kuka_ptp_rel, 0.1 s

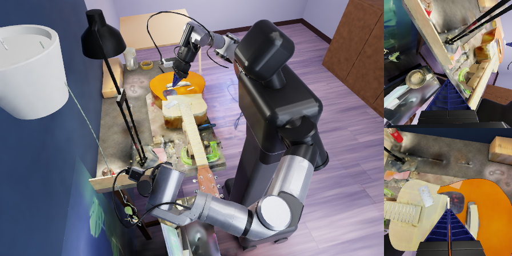R joints 3 -76 -42 -130 -88 96 -71, 323 -381 173, 48 9 -87, 19 -98 0, 4. L joints -71 64 -44 -78 115 78 88, 450 120 139, 6 -66 -75, -46 -68 57, 0. Camera 438 573 874, -15 -67 -73, -98 22 0

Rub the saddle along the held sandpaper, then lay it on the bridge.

R: PTP_REL {A1 5.42, A2 1.12, A3 -3.55, A4 0.05, A5 0.49, A6 -1.85, A7 -0.79}
R: GRIP(0.0)
